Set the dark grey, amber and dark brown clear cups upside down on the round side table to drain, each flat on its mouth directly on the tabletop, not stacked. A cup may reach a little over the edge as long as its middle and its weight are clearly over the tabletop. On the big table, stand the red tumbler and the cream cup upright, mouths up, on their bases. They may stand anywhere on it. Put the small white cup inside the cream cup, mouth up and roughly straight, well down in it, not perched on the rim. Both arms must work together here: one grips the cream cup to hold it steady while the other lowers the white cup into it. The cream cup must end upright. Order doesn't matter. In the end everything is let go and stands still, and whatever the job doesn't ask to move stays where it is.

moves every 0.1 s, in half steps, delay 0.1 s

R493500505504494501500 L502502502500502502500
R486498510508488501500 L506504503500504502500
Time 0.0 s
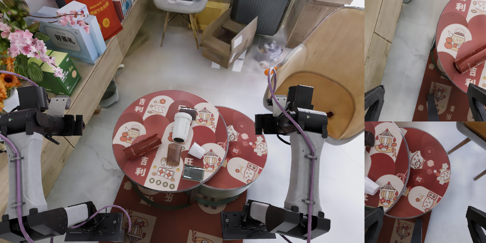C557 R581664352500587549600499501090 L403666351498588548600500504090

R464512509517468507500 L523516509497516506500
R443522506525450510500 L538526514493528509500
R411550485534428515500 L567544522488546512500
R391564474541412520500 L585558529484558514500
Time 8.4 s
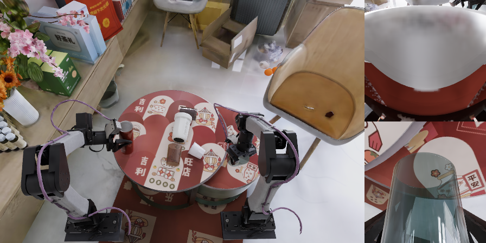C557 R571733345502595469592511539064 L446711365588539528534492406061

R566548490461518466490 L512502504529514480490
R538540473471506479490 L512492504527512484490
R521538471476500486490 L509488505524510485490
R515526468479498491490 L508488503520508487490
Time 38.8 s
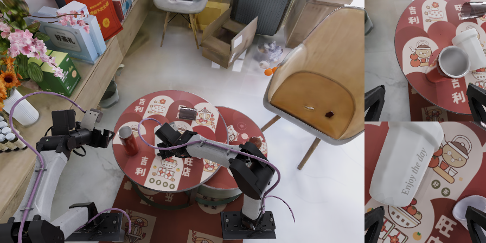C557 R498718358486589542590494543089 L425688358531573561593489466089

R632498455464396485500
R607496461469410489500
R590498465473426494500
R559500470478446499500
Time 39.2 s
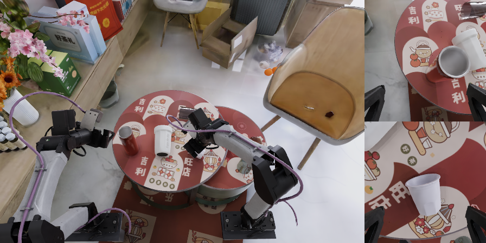C557 R522716358484596523567494574089 L425688358531573561593489466089

R533496479483462504500
R509492483489476506500
R494492487493484509500
R490494486493490509500
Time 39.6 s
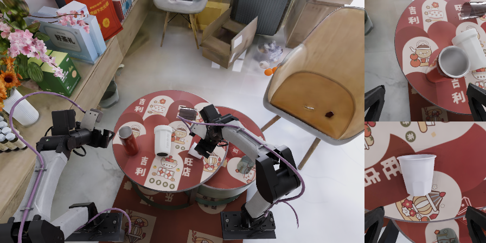C557 R529716357484598515555497584089 L425688358531573561593489466089

R492496489493494509500
R491496491493496509500
R491494491495496509500
R491496493495496507500
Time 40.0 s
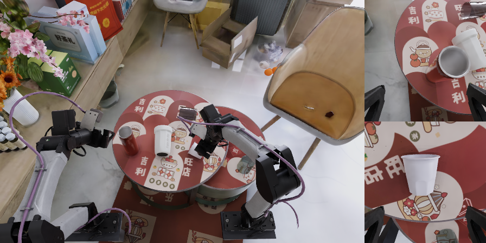C557 R528716356482598513552498585089 L425688358531573561593489466089

R495498495
R498498498
hold
hold
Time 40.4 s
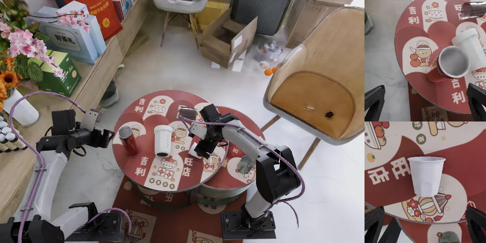C557 R527716355479597511551501586089 L425688358531573561593489466089

hold
hold
R506504499497504493490
R511508496494506487490
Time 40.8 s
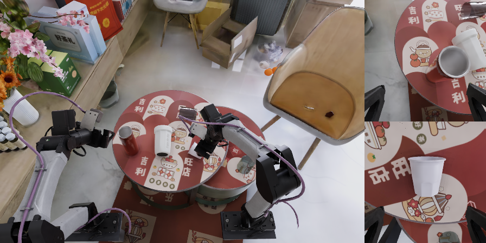C557 R527716355479597510551502586087 L425688358531573561593489466089

R511524496484506471494
R511544496475508454500
R489566506468506445500
R474578510466502440500
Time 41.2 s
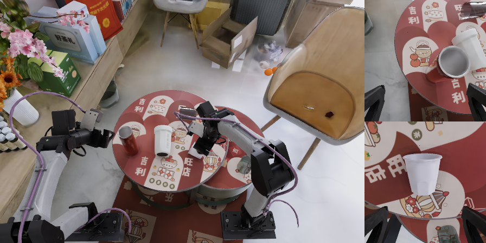C557 R527717357489599505552501585080 L425688358531573561593489466089

R473584516475502450500
R479588517482502461500
R502580502488502470500
R511572494491502476500
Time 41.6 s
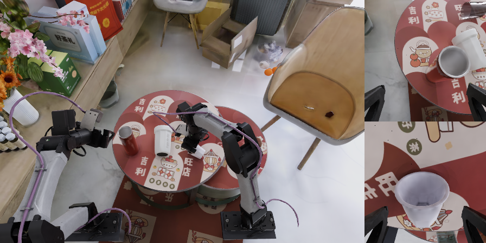C557 R518729362508599493551502586080 L425688358531573561593489466089

R516554484492502483500
R515546484494500485500
R515538482494500487500
R515536482494500487500
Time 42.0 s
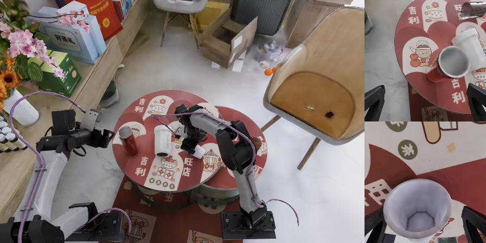C557 R519734363511599491552501585080 L425688358531573561593489466089

R513532484494500487500
R513530484494500487500
R513530484494500489500
R513528484496500489500
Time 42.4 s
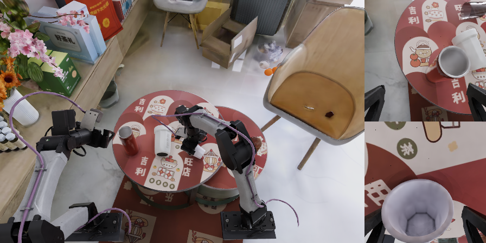C557 R519735362512599491552501585080 L425688358531573561593489466089

R510524485496498489500
R505516491497498493500
R502506498
hold
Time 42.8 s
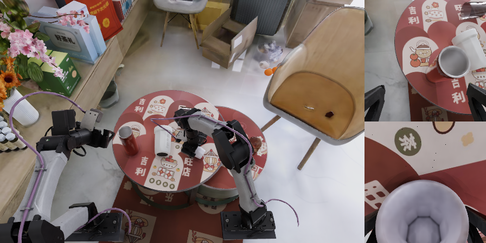C557 R520739360517598489552501586080 L425688358531573561593489466089

hold
hold
R500498500500500500460
R500498500500500500460
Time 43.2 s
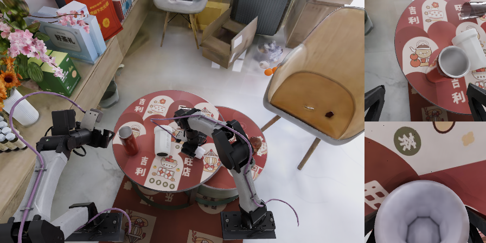C557 R520739360517598489552501586080 L425688358531573561593489466089

R502498500500500500460
R500498500500500500460
R500498500500500500460
hold
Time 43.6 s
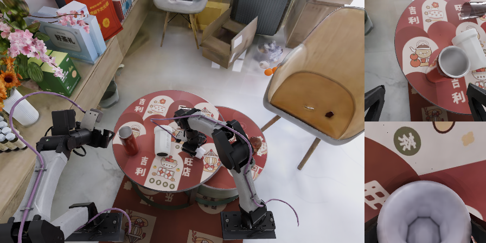C557 R520739360517598489552501586063 L425688358531573561593489466089

hold
R503492494498500500490
R505486491496500499490
R497458506502494512490
R487432522510488528490
R482412552524480554490
R481400576539474579490
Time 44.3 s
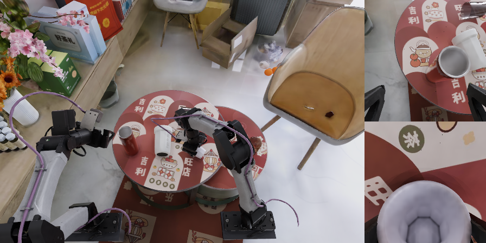C557 R520736361513599490549503587063 L425688358531573561593489466089

R500412583546472598490
R512428585551468607490
R516442583554466611490
R514440585558462614490
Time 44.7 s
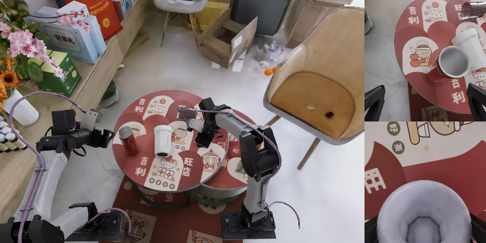C557 R528727369473596504543508590063 L425688358531573561593489466089

R511434587564462615490
R516426585568464615490
R519448576560470602490
R523474562550474588490
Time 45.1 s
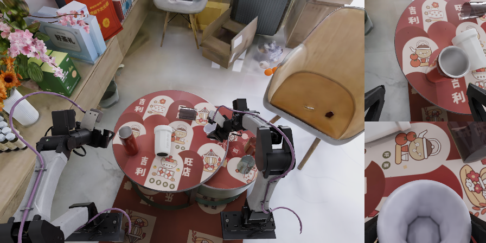C557 R538724381430569520533507594063 L425688358531573561593489466089

R515498547539480564490
R506506541534486543490
R496506530528490528490
R493510521523492520490
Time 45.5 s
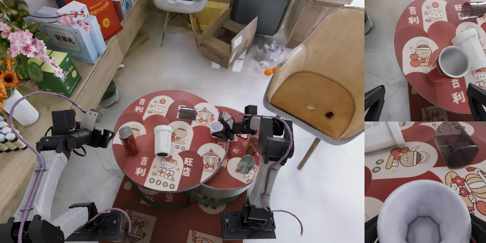C557 R543731386414546522528506596063 L425688358531573561593489466089

R494506515518494515490
R495504509512494512490
R495500505509496509490
R497500504507496509490
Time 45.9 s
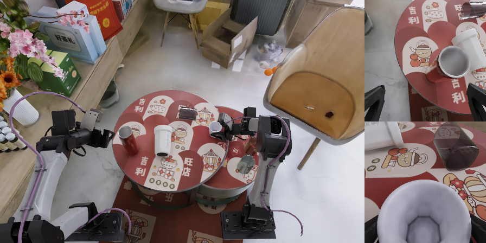C557 R543733388412541523526503596063 L425688358531573561593489466089

R499500504505498507490
R499500504505498507490
R499498504505498507490
R499500504505498507490
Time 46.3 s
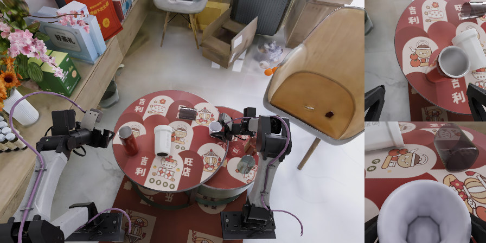C557 R542733388411539523526502597063 L425688358531573561593489466089

R500498502503498505490
hold
hold
hold
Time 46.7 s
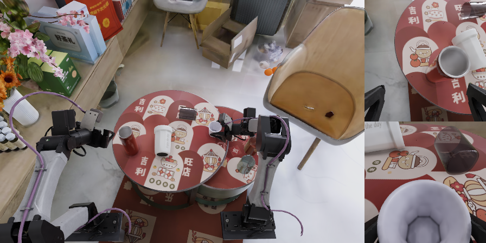C557 R542733388410537523525501597063 L425688358531573561593489466089

hold
R500500500500500500527 L502502498496496499500
R500500500500500500527 L502504498492494499500
R500500500500500500523 L513504496484486498500
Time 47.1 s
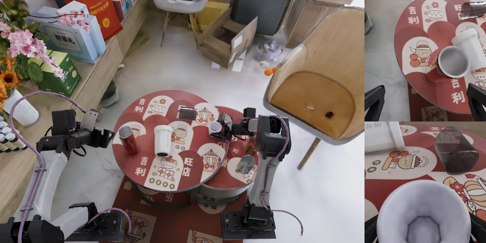C557 R542733388410537522524501597075 L425688358531573560593488466089

L517506492476480498500
R501494490498498500500 L539500494466472499500
R505494481494496501500 L554498492460466500500
R525472469492496501500 L574498495457462506500
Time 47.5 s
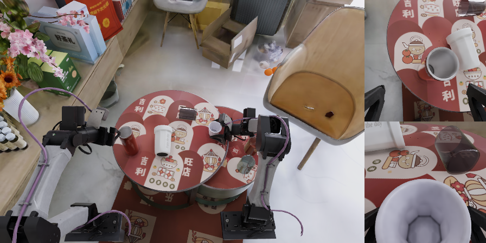C557 R542733388410537522524501597087 L433687358530579553594483471089

R544450462491496503500 L582502494454458511500
R560428477497500504500 L593508498459458518500
R562410491502502502500 L597512502464456525500
R523410524506500501500 L600526507476458529500
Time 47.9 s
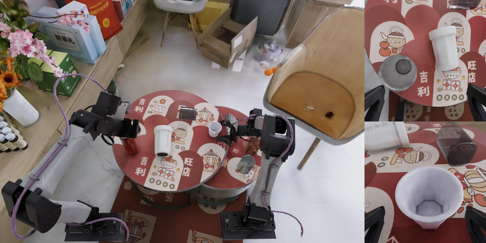C557 R550731385410539520524506597087 L453686360524589539597482483089

R487420549508496499500 L601534515483458530500
R431444571502488498500 L589554515494466527500
R393468583494484499500 L580568520500472524500
R376496587490482499500 L543578510503480521500
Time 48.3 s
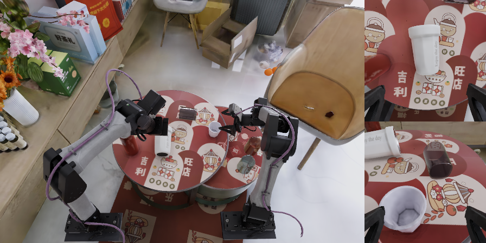C557 R549719395410538521522498598087 L476692361510594532599491494089

R381518581488482496500 L523578511504484517500
R420518563491490495500 L497560508504488513500
R453508546495496495500 L481552503502490514500
R481502519494500497500 L477536503500492514500
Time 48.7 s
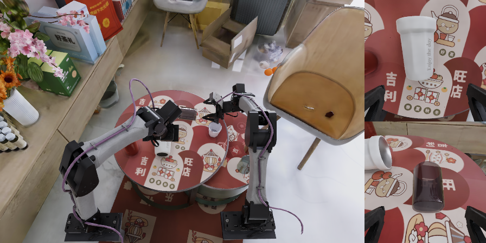C557 R530720409408539510510497599087 L482702361504595532600496498089

R495504507494502497500 L479524505500494512500
R502508500494502497500 L479518505500494512500
R502508500494502497500 L479516503500496512500
R502508500494502497500 L480518501500496512500
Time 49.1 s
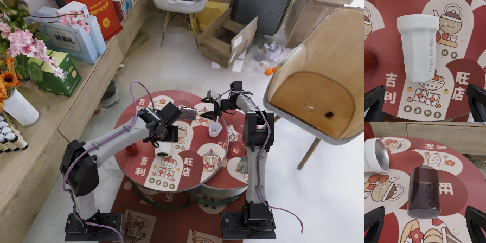C557 R529720411408539510510497599087 L482704361503595532600497499089

R502508500496502497500 L480518501500496512500
R502506500 L482516501501496510500
R502504500 L486512500499498508500
L492506499
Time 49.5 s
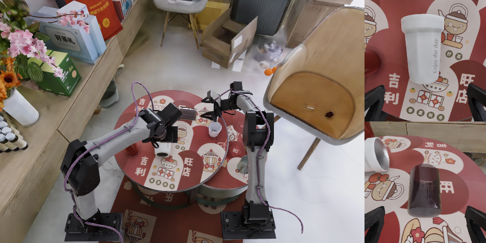C557 R529720411409539510510499599087 L481706362500595532600500501089

L496502497
L496500497
L496500497
hold
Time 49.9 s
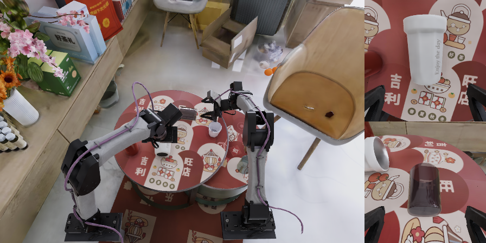C557 R529721411409540510511499599087 L480706362498595533600501501089

hold
R496498501498502500500 L502504498
R493496505 L504508499496502497500
R470482514498504500500 L508526503488504496500
R446466520502504500500 L509546507479504495500
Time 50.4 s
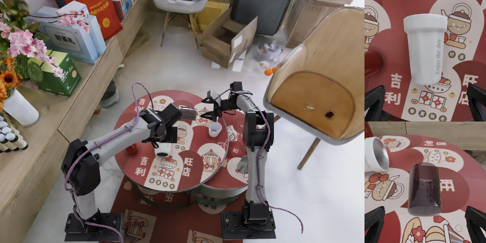C557 R529721411409540510512502599087 L480707362498595532600502501089

R418468522508502501500 L507578519469504493500
R400472520512498502500 L509592534463504490500
R411506515514498502500 L514592544469502489500
R429534518516498502500 L519588549480502487500
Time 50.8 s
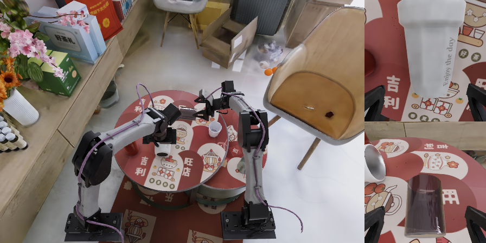C557 R518721412409541509512503599087 L478721365496599516600504502089

R459562514510500501500 L521570535488504488500
R478580513 L522554526494504487500
R489574506502502500500 L515538518497504491500
R489556504 L514530516499502492500
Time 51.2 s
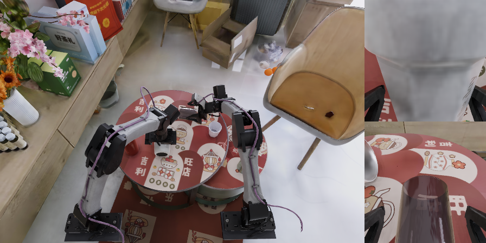C557 R511731413409540509511502599087 L479735368496600507600503502089

R489528506506498501500 L511522510499502492500
R489510506508498501500 L509518505499502494500
R489502506508498501500 L506512503499502494500
R489496506510498501500 L506508503499502494500
